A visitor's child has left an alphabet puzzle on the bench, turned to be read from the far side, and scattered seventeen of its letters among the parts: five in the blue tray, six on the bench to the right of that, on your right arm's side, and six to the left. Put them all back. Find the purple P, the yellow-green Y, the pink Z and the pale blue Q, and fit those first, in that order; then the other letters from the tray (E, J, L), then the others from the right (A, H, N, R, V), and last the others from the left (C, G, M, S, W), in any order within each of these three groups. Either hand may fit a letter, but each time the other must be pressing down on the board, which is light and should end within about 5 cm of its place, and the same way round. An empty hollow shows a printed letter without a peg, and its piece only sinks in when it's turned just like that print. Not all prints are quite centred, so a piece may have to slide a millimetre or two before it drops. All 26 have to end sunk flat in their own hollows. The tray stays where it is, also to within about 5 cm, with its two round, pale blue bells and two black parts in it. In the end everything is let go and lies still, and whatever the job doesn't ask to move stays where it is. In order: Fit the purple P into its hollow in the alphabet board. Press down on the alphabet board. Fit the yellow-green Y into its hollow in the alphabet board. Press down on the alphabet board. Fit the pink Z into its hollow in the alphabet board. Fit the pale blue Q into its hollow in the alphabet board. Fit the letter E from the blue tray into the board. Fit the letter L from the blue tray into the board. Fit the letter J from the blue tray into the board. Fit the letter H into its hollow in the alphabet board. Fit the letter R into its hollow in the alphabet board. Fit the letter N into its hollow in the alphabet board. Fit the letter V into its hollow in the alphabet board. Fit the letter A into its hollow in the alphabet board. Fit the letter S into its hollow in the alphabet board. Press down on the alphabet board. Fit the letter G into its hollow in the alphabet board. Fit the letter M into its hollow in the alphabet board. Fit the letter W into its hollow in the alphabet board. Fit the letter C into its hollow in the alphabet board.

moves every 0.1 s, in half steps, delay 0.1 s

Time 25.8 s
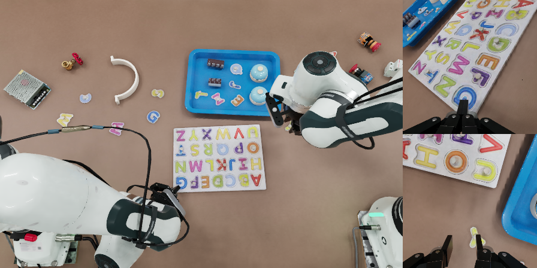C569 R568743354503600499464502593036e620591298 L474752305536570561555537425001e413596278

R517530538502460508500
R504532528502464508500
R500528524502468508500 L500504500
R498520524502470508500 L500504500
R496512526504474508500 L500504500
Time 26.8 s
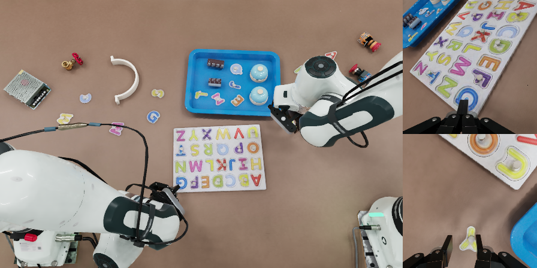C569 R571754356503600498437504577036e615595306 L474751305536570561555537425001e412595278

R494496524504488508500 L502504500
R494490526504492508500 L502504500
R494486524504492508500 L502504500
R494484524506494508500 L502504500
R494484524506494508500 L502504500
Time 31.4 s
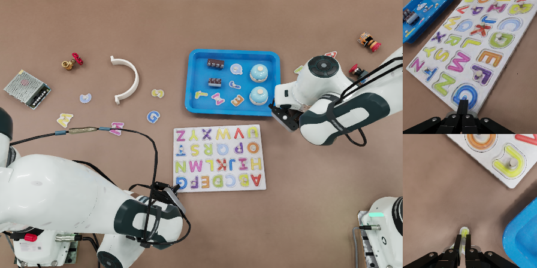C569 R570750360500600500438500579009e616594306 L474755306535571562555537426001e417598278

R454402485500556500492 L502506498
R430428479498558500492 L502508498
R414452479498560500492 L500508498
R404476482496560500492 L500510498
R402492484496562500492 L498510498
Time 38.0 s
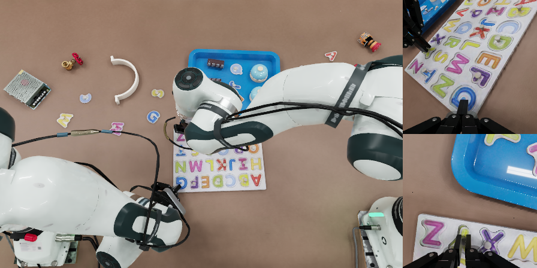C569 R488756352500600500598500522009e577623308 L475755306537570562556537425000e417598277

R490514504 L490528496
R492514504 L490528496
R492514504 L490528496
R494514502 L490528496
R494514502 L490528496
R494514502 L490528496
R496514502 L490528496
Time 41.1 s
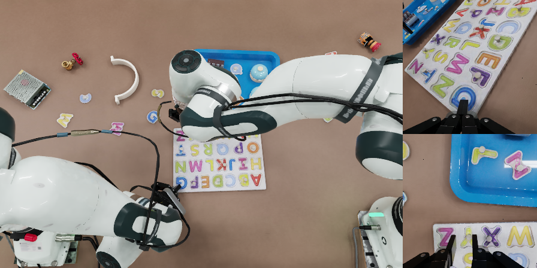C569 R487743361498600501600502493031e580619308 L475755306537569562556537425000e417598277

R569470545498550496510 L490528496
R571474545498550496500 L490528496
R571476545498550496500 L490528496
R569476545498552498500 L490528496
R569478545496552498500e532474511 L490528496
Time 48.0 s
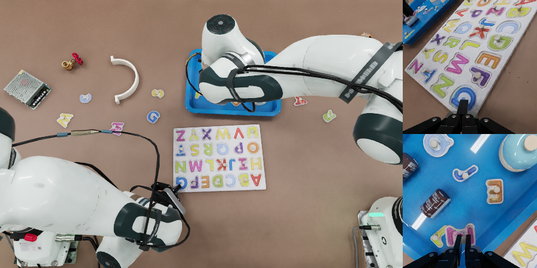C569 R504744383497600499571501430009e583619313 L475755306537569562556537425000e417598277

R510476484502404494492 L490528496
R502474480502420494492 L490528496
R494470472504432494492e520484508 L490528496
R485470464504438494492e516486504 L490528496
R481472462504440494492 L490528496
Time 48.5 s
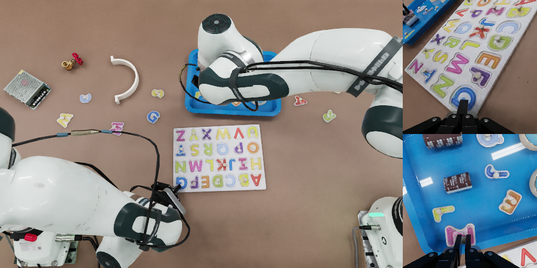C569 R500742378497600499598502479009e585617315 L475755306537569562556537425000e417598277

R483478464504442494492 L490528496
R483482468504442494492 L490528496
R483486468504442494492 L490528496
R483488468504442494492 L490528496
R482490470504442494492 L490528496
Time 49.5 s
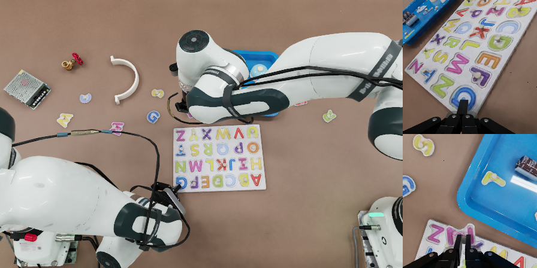C569 R488739363497600498588503547009e584617314 L475755306537569562556537425000e417598277

R474504476504442494492 L490528496
R474506476504442494492 L490528496
R472508478506442494492 L490528496
R472514478506442494492 L490528496
R474520478506442496492e486528516 L490528496
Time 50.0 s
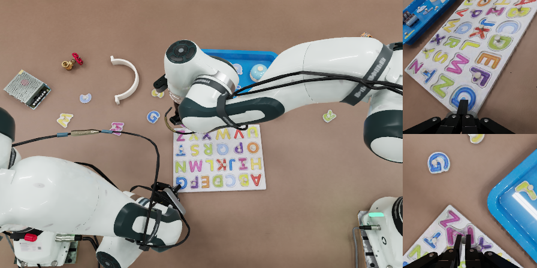C569 R482739356498600498566503575009e582620314 L475755306537569562556537425000e417598277

R476528482506442496492e486532520 L490528496
R480536488506442496492 L490528496
R486544496504442496492 L490528496
R490546502506446496492 L490528496
R494536506506460496492 L490528496
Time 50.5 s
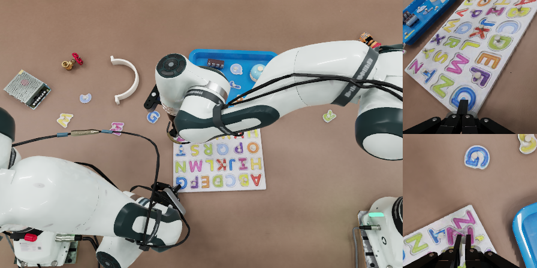C569 R479746351499600497534503594009e580624317 L475755306537569562556537425000e417598277

R496532510506464498492 L490528496
R496526510506466498492 L490528496
R496524512506468500492 L490528496
R494524510506472500492 L490528496
R494518510506480500492 L490528496
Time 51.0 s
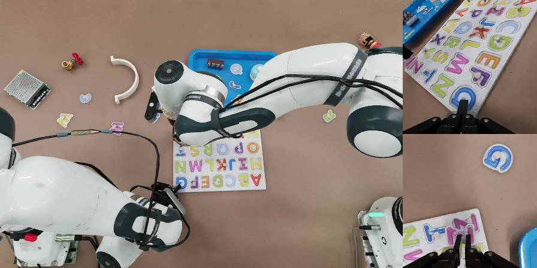C569 R479751351500600497515503599009e579628319 L475755306537569562556537425000e417598277

R494518510506482500492 L490528496
R494518510506482500492 L490528496
R494520510506482500492 L490528496
R494518510506484500492 L490528496
R494514510506490500492 L490528496
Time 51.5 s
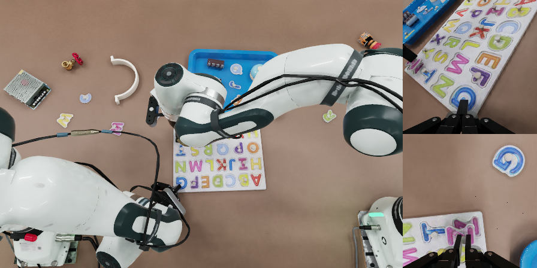C569 R479754351501600497505503600009e578630319 L475755306537569562556537425000e417598277

R494508510508494500492 L490528496
R494504512508496502492 L490528496
R496502510508496502492 L490528496
R496502510506496500492 L490528496
R500504506 L490528496
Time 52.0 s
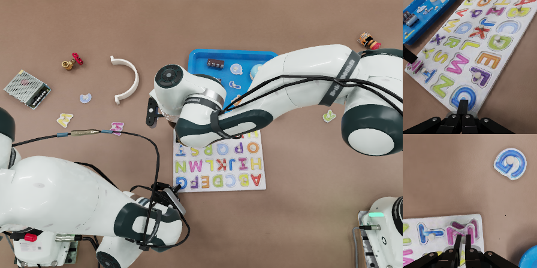C569 R478754352500600499503501600009e578631320 L475755306537569562556537425000e417598277

R500504504 L490528496
L490528496
L490528496
L490528496
L490528496
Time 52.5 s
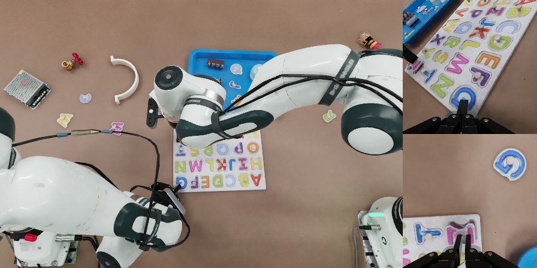C569 R478755352500600500501500600009e578631320 L475755306537569562556537425000e417598277

L490528496
L490528496
L490528496
L490528496
L490528496
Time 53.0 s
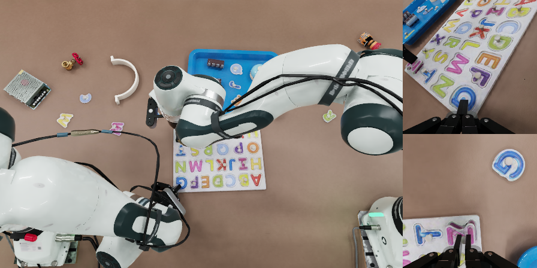C569 R478755352500600500502500600009e578631320 L475755306537569562556537425000e417598277

R504502500 L490528496
R504504500 L490528496
R502504502 L490528496
R500506502 L490528496
R500508502 L490528496
R498508504 L490528496
R498508504 L490528496
R496508504 L490528496
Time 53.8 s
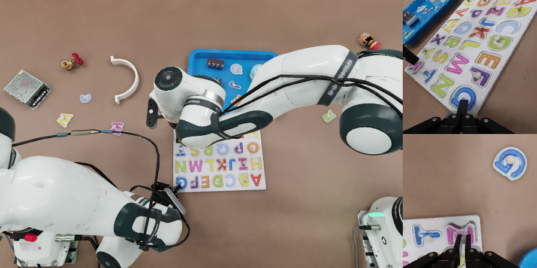C569 R478756352501600499502501600009e577632321 L475755306537569562556537425000e417598277

R496510504 L490528496
R496508504 L490528496
R496510502 L490528496
R496510502 L490528496
R496512502 L490528496
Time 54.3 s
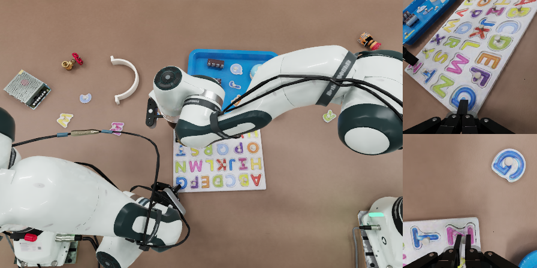C569 R477756353500600499503501600009e577633321 L475755306537569562556537425000e417598277

R496512502 L490528496
R494510502 L490528496
R496508500 L490528496
R496508500 L490528496
R496508500 L490528496
R496508500 L490528496
R496508500 L490528496
R496508500 L490528496
R496508500 L490528496
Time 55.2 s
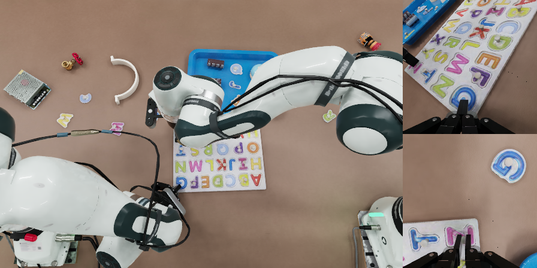C569 R477757353500600499503501600009e577633321 L475755306537569562556536425000e417598277

R496508500 L490528496
R496508500 L490528496
R498508500 L490528496
R498508500 L490528496
R498508500 L490528496
R498508500 L490528496
R498500500 L490528496
R500494500 L490528496
R500492500502498500528 L490528496
R500490500502498500528 L490528496
R500480500502498500528 L490528496
R502468500500498500516 L490528496
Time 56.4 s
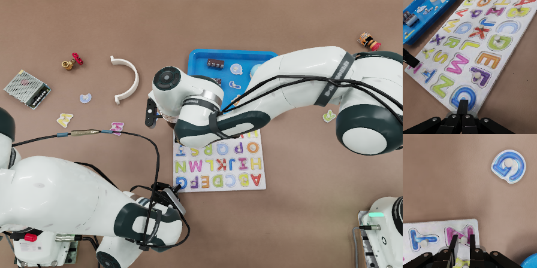C569 R477757353500600500502500600033e577633321 L475755306537569562556536425000e417598277

R504450500 L490528496
R506434498 L490528496
R518418504500490498500 L490528496
R530406509500484498500 L490528496
R548412529498470496500 L490528496
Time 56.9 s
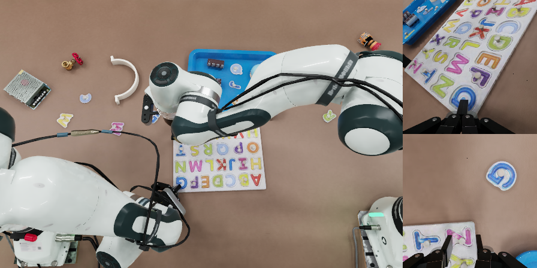C569 R474748355499600501500499600036e579631321 L475755306537569562556536425000e417598277

R567424547498458496500 L490528496
R583446559496452496500 L490528496
R589462565498448496500 L490528496
R593474562498446496500 L490528496
R591476558498446496500 L490528496
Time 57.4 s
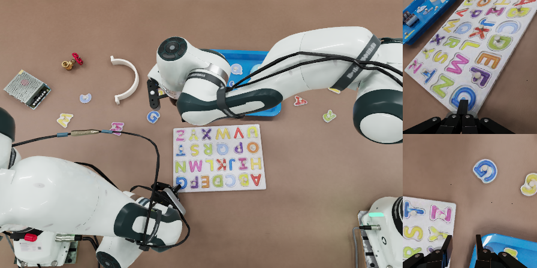C569 R484742370499600501473499596036e585627325 L475755306537569562556536425000e417598277

R587478555498446496500 L490528496
R585478555498446496500 L490528496
R585478557500446498500 L490528496
R585480557500446498500 L490528496
R585480557500446498500e558472525 L490528496
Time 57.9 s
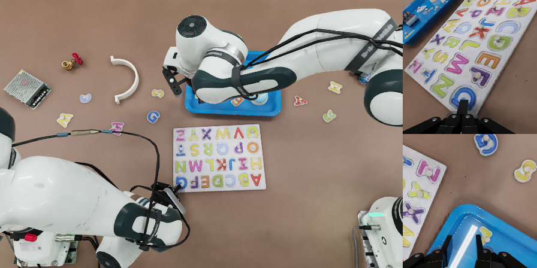C569 R494742383499600500447499585036e591626331 L475755306537569562556536425000e417598277

R581480555500444498500e558474525 L490528496
R579480555498444498500 L490528496
R579484555498444498500 L490528496
R577486555498446498500 L490528496
R575490553498446496500 L490528496
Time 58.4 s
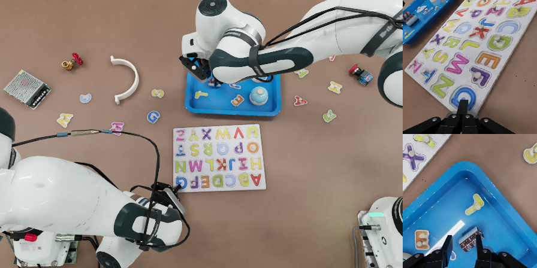C569 R506740398499600501424498565036e599625337 L475755306537569562556536425000e417598277

R573492553496446496500 L490528496
R571494553496444496500 L490528496
R567498555496444498500 L490528496
R563500559496446498500 L490528496
R545500537496460498500 L490528496
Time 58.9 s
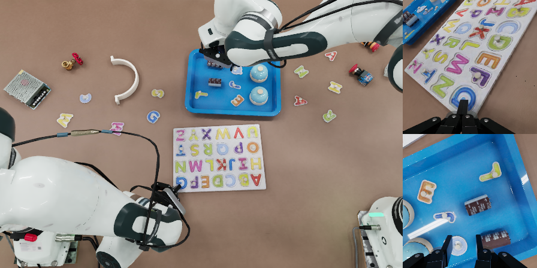C569 R519740411500600502407499538036e605626341 L475755306537569562556536425000e417598277

R534514527496466498500 L490528496
R526524520496470498500 L490528496
R522530516496472498500 L490528496
R518532510496476500500 L490528496
R512530504496480500500 L490528496
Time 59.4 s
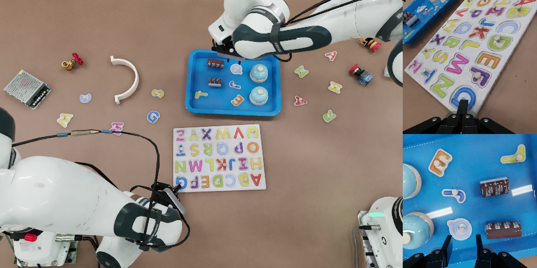C569 R525746418501600501403501523036e607630345 L475755306537569562556536425000e417598277

R506524500498482500500 L490528496
R502518498498484502500 L490528496
R500510498500486502500 L490528496
R498508496500488502500 L490528496
R500508496500490502500 L490528496
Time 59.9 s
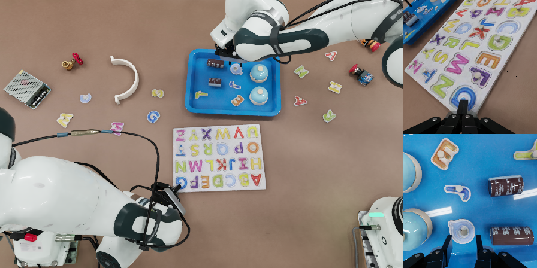C569 R525751418501600500402501519036e607634347 L475755306537569562556536425000e417598277

R500510496500492502500 L490528496
R500508496500492502500 L490528496
R502504498500492502500 L490528496
R502498498500492502500 L490528496
R502494498500492502500 L490528496
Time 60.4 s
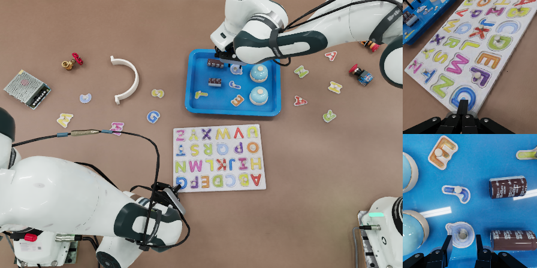C569 R525753418501600500402501518036e607635347 L475755306537569562556536425000e417598277

R504494498500492500500 L490528496
R504494498500492500500 L490528496
R504494498500494500500 L490528496
R504494498 L490528496
R504494498 L490528496
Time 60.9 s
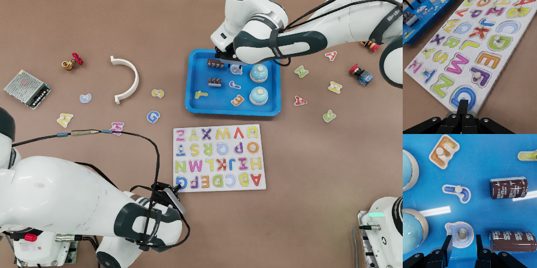C569 R525753418500600500401500515036e607635347 L475755306537569562556536425000e417598277

R504494496 L490528496
R504494496 L490528496
R504494496 L490528496
R504494496 L490528496
R504496494 L490528496
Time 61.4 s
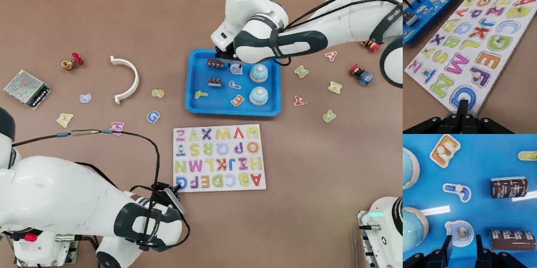C569 R525752418500600501401500515036e607635347 L475755306537569562556536425000e417598277

R504498494 L490528496
R504500494 L490528496
R504500494 L490528496
R502500496 L490528496
L490528496
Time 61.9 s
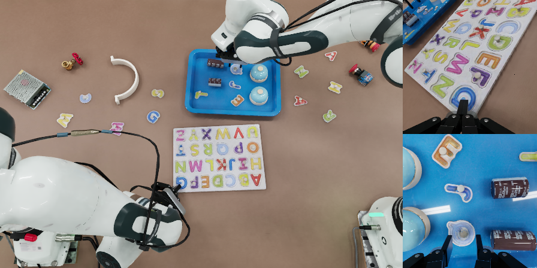C569 R525752418501600501401501515036e607634347 L475755306537569562556536425000e417598277

L490528496
L490528496
L490528496
R500512498 L490528496
R502522498 L490528496
R502526500 L490528496
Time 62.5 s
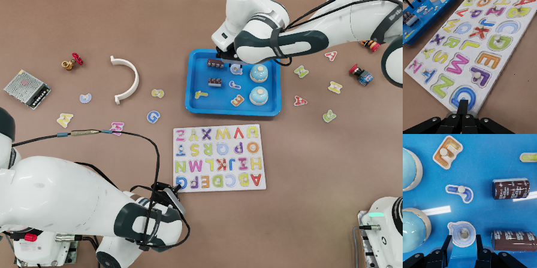C569 R526753417501600500401501515036e607634347 L475755306537569562556536425000e417598277

R498528500 L490528496
R494522502 L490528496
R490518502 L490528496
R488516504 L490528496
R488514504 L490528496
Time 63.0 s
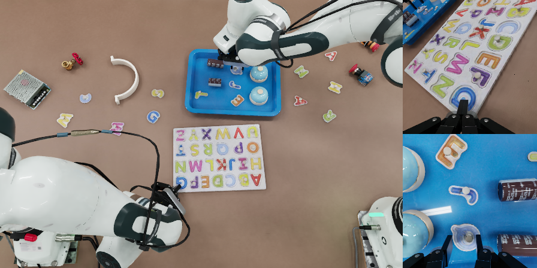C569 R527755417501600500401501515036e608634347 L475755306537569562556536425000e417598277

R490514504 L490528496
R490510504 L490528496
R492506506 L490528496
R494502508 L490528496
R494498508 L490528496
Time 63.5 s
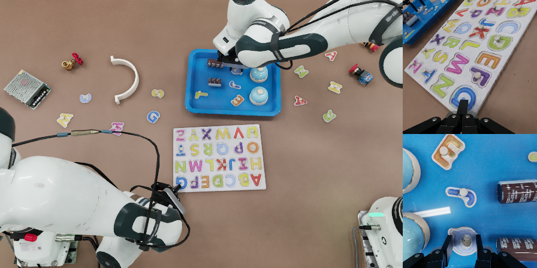C569 R526757417500600500401500515036e607635348 L475755306537569562556536425000e417598277

R496498504 L490528496
L490528496
L490528496
R504500500500500498464 L490528496
R506500500500500498464 L490528496
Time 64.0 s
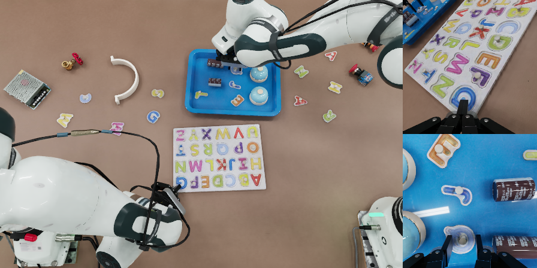C569 R525757418499600500401499515027e607636348 L475755306537569562556536425000e417598277

R506500500500500498465 L490528496
R506500500500500498481 L490528496
R506478500500500498492 L490528496
R504454500500500498492 L490528496
R504430494500516500492 L490528496
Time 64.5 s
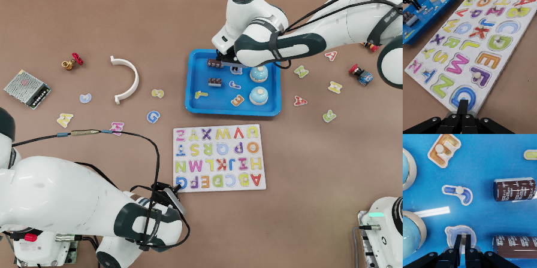C569 R525755418500600500401500516009e607634347 L475755306537569562556536425000e417598277

R504410488500534500492 L490528496
R503406464498548500492 L490528496
R503412442496554500492 L490528496
R505438440496586500492 L490528496
R511464448496616500492 L490528496
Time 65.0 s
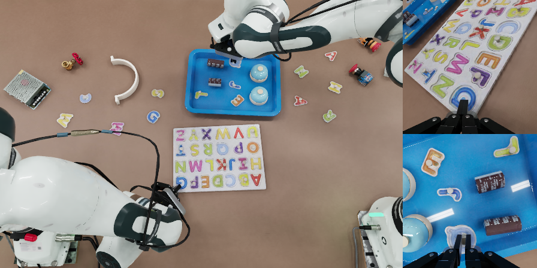C569 R523742416500600501410499543009e607630344 L475755306537569562556536425000e417598277

R515482464496638500492 L490528496
R518492476498648500492 L490528496
R511488458498624502492 L490528496
R505480434500596502492e503446460 L490528496
R499478412500574504492e511436454 L490528496
